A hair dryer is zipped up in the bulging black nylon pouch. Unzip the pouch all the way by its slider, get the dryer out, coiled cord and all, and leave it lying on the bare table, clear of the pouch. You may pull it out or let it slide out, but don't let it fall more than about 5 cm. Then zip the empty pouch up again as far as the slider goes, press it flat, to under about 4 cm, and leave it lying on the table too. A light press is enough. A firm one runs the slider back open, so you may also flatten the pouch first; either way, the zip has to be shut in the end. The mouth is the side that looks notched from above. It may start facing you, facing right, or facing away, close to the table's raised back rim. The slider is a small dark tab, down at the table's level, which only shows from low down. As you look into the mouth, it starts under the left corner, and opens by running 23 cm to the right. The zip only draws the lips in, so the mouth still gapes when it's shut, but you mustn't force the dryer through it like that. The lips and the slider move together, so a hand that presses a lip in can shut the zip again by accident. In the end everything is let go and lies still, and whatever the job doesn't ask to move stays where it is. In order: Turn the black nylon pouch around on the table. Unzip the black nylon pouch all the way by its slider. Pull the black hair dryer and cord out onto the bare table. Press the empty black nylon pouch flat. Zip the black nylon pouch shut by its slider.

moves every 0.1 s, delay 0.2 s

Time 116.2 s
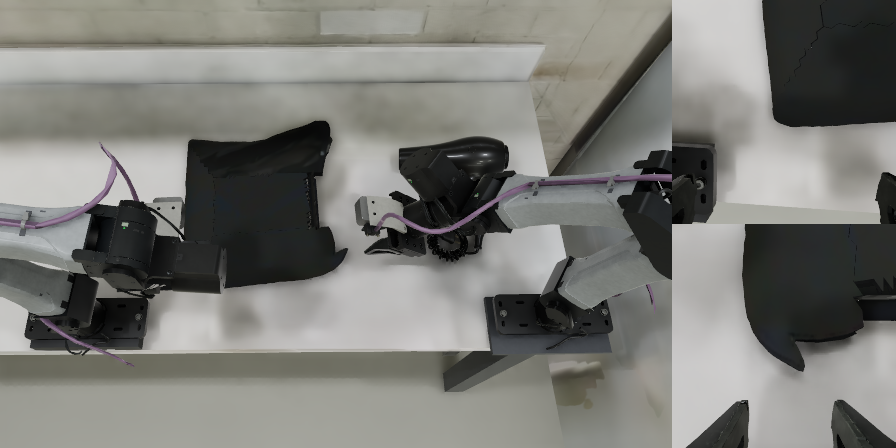C566 R518717337428570497492496600036 L442697320494593535600503509080

R503501502
R503501502
R503501503
R502500502
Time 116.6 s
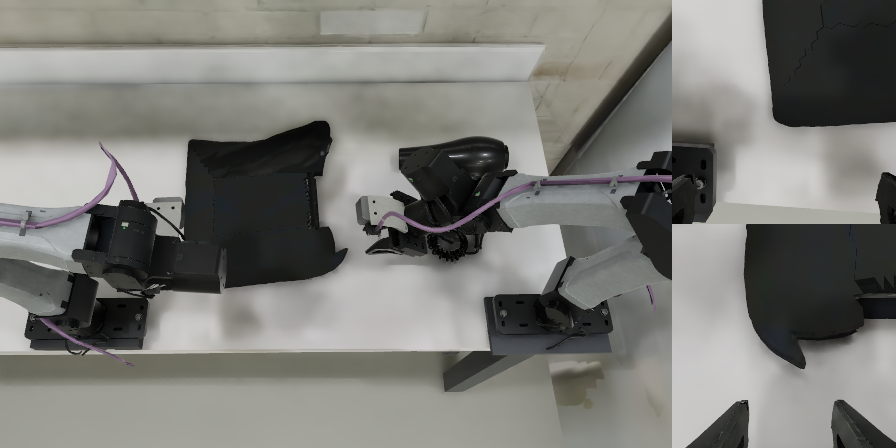C566 R519717336429570497492497600036 L442697320494593535600503509080

hold
hold
hold
hold
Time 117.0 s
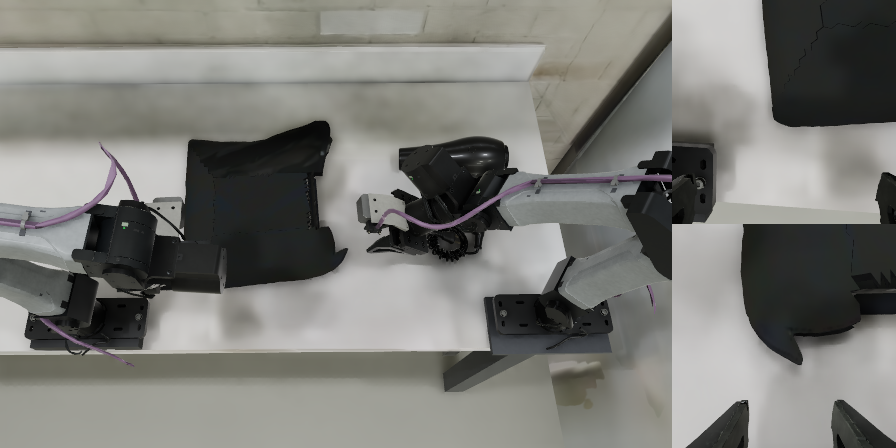C566 R519717337429571497493498600036 L443697320494593535600503509080

hold
hold
hold
hold
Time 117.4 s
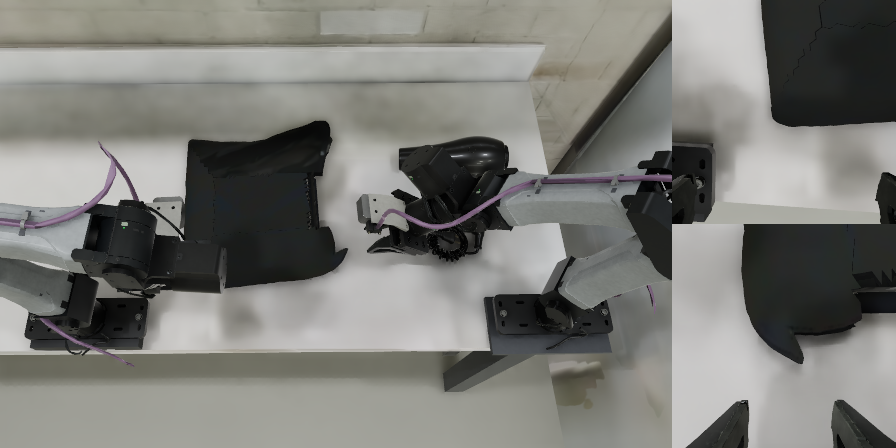C566 R520717337430571496493498600036 L443697320494593535600503509080

hold
hold
hold
hold
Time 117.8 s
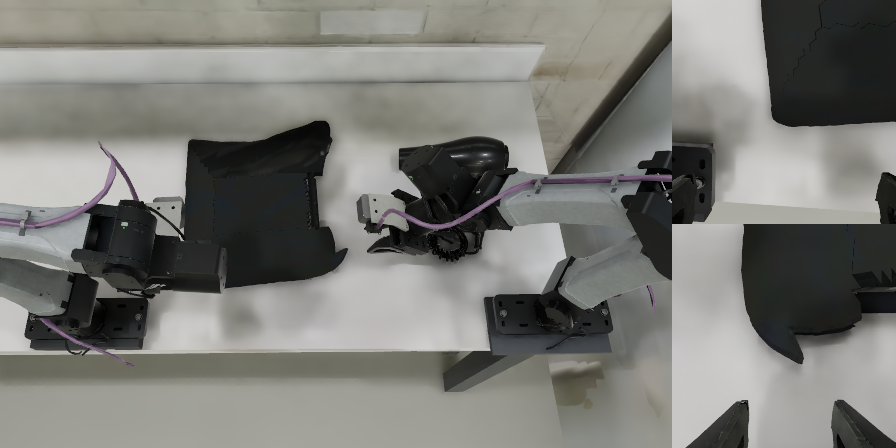C566 R520717337430571496493498600036 L443697320494593535600503509080

hold
hold
hold
hold
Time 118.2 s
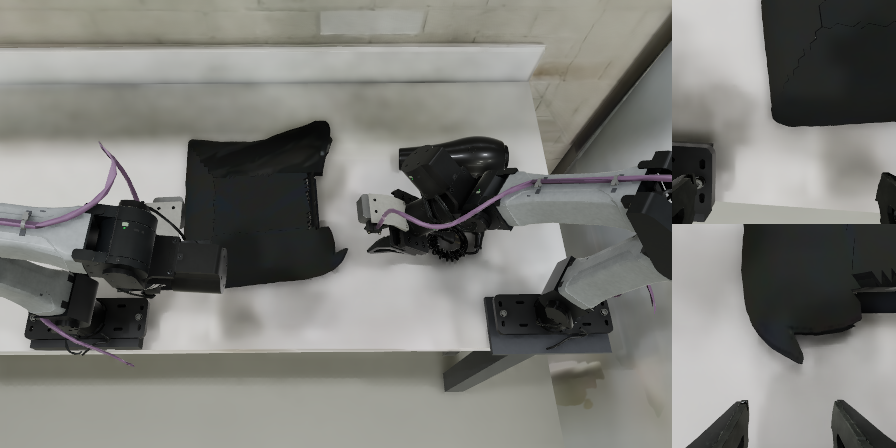C566 R520717337430571496493498600036 L443697320494593535600503509080

done
